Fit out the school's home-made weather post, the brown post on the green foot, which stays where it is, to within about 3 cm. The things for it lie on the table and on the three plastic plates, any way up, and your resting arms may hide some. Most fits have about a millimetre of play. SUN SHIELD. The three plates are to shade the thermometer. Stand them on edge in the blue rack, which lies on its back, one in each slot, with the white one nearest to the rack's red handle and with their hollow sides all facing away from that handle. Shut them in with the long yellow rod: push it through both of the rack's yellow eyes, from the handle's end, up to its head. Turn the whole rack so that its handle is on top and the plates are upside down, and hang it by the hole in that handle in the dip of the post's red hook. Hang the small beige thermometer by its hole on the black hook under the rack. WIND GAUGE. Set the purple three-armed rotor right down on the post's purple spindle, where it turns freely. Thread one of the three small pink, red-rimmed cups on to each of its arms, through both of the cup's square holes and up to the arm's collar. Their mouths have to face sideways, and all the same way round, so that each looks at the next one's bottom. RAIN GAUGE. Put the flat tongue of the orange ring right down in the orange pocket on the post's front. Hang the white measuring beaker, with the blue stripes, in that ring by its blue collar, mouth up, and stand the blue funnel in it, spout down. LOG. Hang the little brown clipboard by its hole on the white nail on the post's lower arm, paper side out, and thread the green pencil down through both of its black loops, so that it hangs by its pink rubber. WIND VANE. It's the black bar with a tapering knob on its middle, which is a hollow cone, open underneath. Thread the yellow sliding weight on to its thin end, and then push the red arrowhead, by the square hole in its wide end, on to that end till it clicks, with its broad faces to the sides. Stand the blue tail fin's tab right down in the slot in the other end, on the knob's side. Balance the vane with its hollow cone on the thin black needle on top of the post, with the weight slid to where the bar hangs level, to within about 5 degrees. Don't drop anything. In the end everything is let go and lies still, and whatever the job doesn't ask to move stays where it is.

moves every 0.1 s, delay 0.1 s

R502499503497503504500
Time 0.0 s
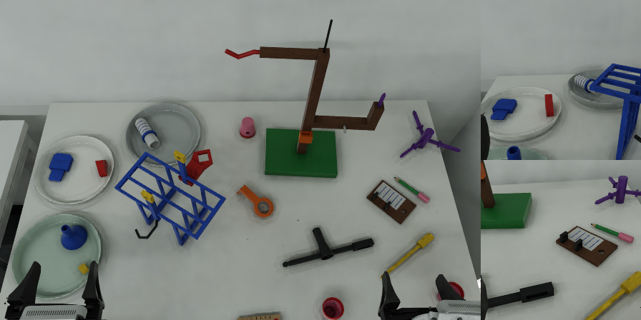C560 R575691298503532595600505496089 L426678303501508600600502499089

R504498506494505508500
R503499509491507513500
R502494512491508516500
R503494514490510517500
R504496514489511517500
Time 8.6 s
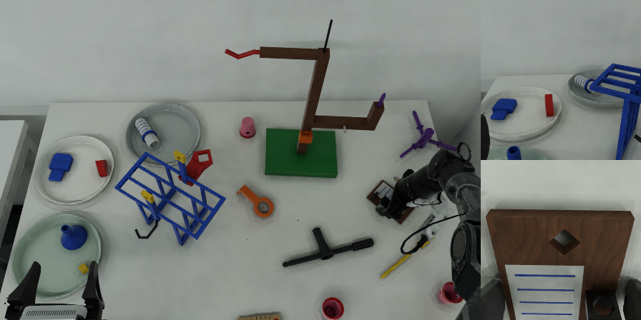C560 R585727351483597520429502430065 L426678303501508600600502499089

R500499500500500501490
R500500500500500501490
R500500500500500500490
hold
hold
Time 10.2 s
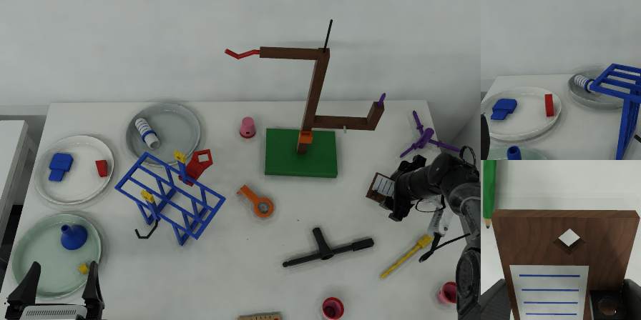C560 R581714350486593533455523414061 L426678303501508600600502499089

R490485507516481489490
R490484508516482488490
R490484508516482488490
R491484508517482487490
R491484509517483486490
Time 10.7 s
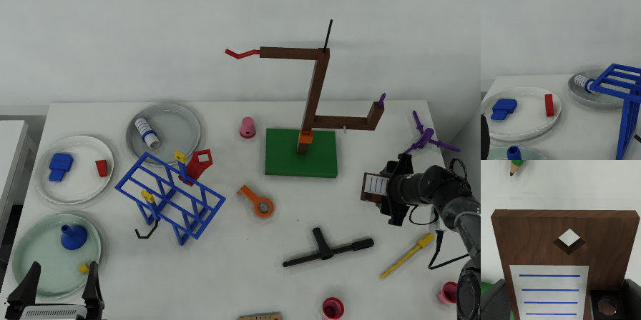C560 R576711350487589544482542411061 L426678303501508600600502499089

R491483509517483486490
R491483510517483485490
R492483510517484485490
R492483510517484484490
R492482511517485483490
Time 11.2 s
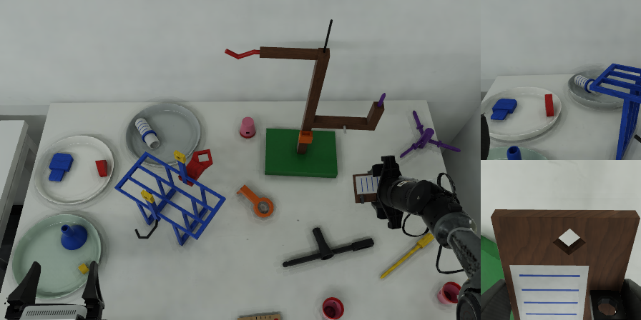C560 R571708350489583555512556418061 L426678303501508600600502499089

R493481511517485483490
R493481512517485482490
R494481511517485481490
R493481512517486481490
R493481512518486480490
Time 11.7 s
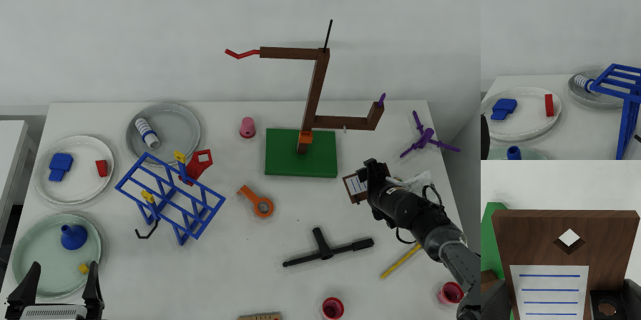C560 R566705351491577564540561432061 L426678303501508600600502499089

R493480512518485479490
R493479512518485479490
R493478513518486479490
R494478513518488479490
R495480513517489479490
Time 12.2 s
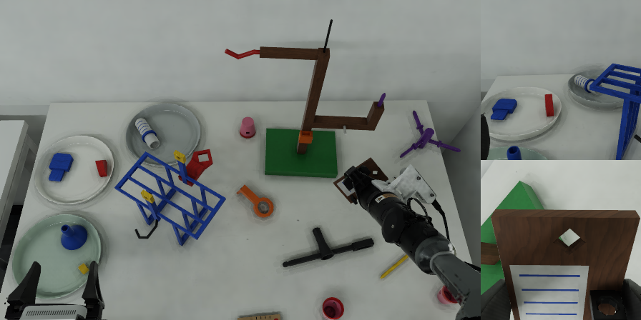C560 R562703351492569572567556452061 L426678303501508600600502499089

R496483513516489478490
R496484514516489477490
R496485514515489477490
R496486514515490477490
R496485515515490477490
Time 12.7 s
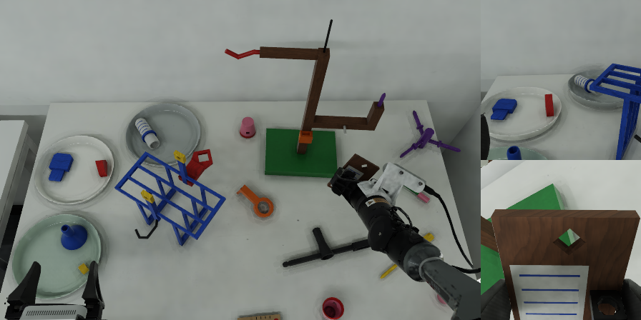C560 R558701352495562578587541473061 L426678303501508600600502499089

R495481519516491476490
R494478522517492476490
R496479524516494477490
R497479526516495478490
R499480526514497481490
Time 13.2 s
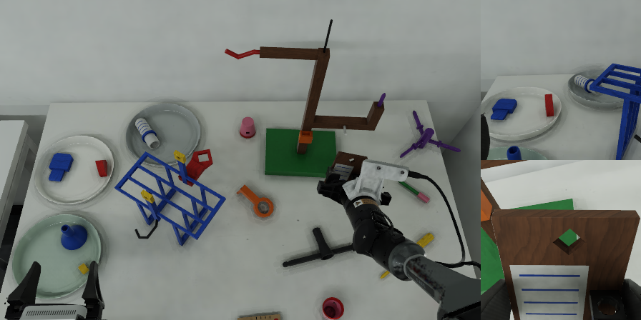C560 R555701356499555583598517490061 L426678303501508600600502499089

R501481524513499485490
R502480520512500489490
R503482519510501493490
R504483518509501495490
R504484519509501497490
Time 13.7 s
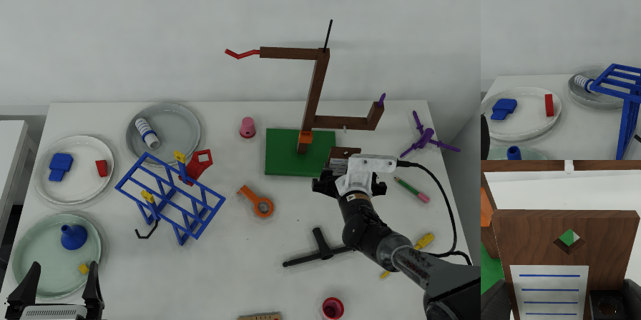C560 R554702360504552585600503494061 L426678303501508600600502499089

R505485519509501497490
R506484518509501497490
R505482516509501497490
R504480514509501497490
R503480513509500497490
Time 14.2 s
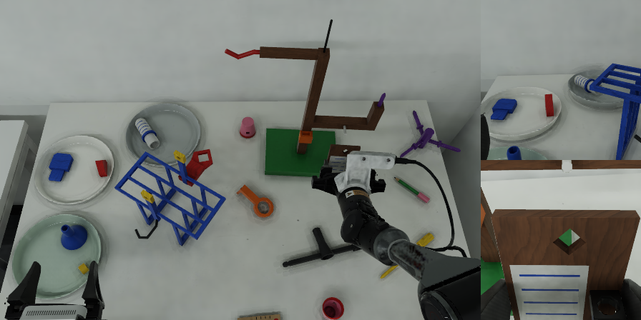C560 R555703362504553585600502493061 L426678303501508600600502499089

R503480512509500497490
R504481511509501498490
R503483510508501498490
R503486508506501499490
R502492504504500499490
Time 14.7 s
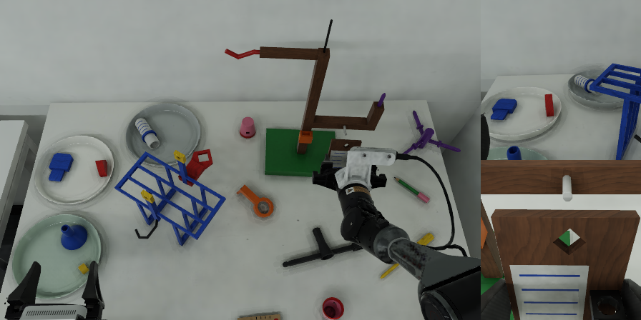C560 R556700365505548587600501493061 L426678303501508600600502499089

R501496502
hold
hold
hold
hold
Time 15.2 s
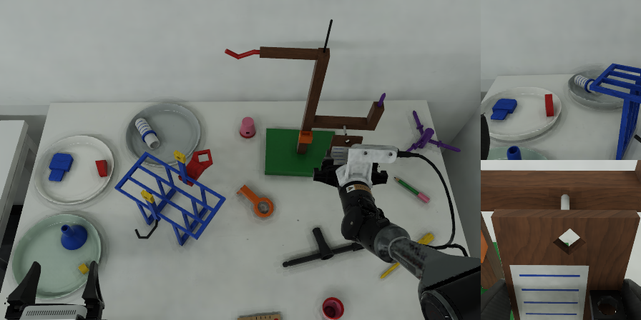C560 R556698366505546589600501493061 L426678303501508600600502499089

R500501502
R500501505
R500501505
R499500507
R498500508
R498500506
R498500503
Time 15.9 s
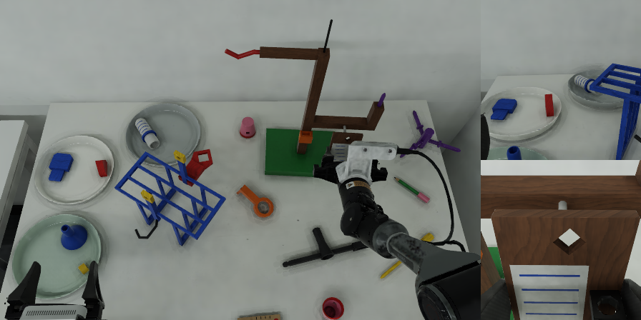C560 R556698368506546589600501493061 L426678303501508600600502499089

R498501501
R498501501
R498501501
R498500501
R498500500
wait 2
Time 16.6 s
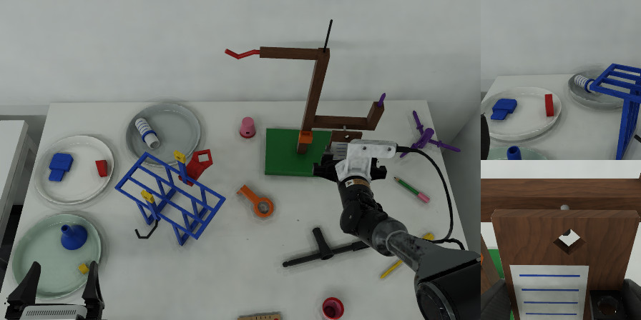C560 R556699369506546589600501493061 L426678303501508600600502499089

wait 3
R500500502
R500500504
R500501505
R500503505
R501502505501500499490
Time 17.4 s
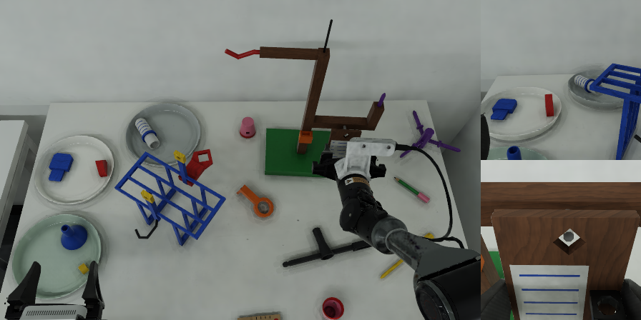C560 R556699370506546589600501493061 L426678303501508600600502499089

R502500506503500499490
R502499506504500499490
R503498507505501500490
R502498508505501501490
R502499508506501501490
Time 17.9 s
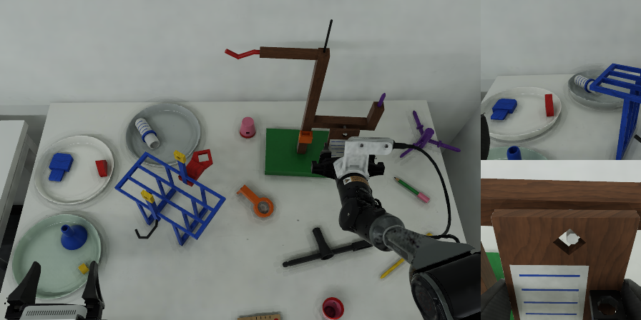C560 R556700372505544589600499495061 L426678303501508600600502499089

R502501506507501500490
R501502503507501500490
R501502501505501500490
R501501500506501500490
R500499501507500500490
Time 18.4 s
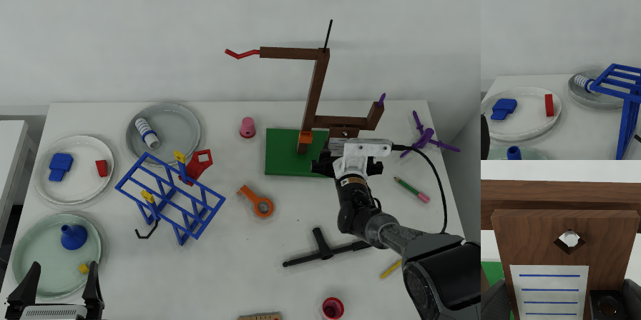C560 R556701374506539592600499494061 L426678303501508600600502499089

R500498504509500500490
R501497505509501501490
R502496504507501501490
R501496505507501501490
R500495506507500501490
